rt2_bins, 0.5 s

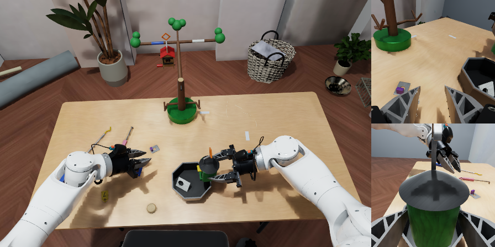R 406 -85 123, -8 94 -34, 100 8 -1, 56. L 471 137 84, 46 -75 -48, -79 -59 16, 29. Camera 5 -15 974, 57 1 -82, 1 -100 -1

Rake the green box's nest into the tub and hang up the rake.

0 128 128 128 128 128 128 206 159 175 114 165 145 187 147
